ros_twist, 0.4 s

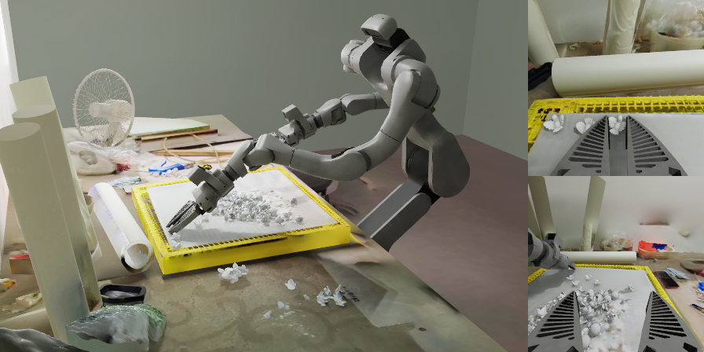R 341 -265 209, 93 -1 -36, 0 -100 2, 119. L 706 -31 65, 77 -2 -64, -3 -100 0, 28. Camera 1035 1678 867, -33 -88 -34, -94 35 0

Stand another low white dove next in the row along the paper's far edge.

right_twist: {linear: {x: 0.000, y: 0.000, z: 0.000}, angular: {x: 0.00, y: 0.00, z: 0.00}}
right_gripper: {position: 0.119}
left_twist: {linear: {x: 0.004, y: 0.000, z: -0.007}, angular: {x: -0.01, y: 0.01, z: 0.00}}
left_gripper: {position: 0.039}
